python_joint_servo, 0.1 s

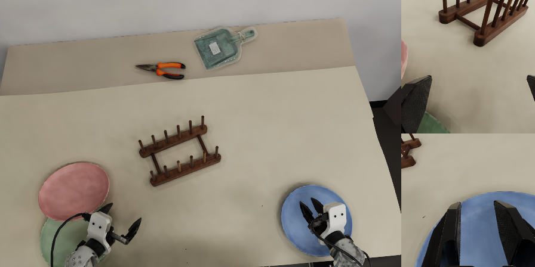R joints 2 -40 -31 5 33 30 47, 283 -319 68, 86 31 -40, 25 -95 -19, 30. L joints 7 34 13 -25 -29 35 -30, 277 161 55, 76 -50 -41, -49 -86 14, 84. Camera 71 -33 1015, 41 -1 -91, -4 -100 0
right.servo_j([0.027, -0.692, -0.535, 0.094, 0.574, 0.530, 0.829])
right.gripper.move(0.030)
left.servo_j([0.128, 0.589, 0.224, -0.445, -0.498, 0.617, -0.523])
left.gripper.move(0.084)

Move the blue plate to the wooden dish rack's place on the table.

right.servo_j([0.108, -0.676, -0.743, 0.205, 0.679, 0.595, 0.806])
right.gripper.move(0.029)
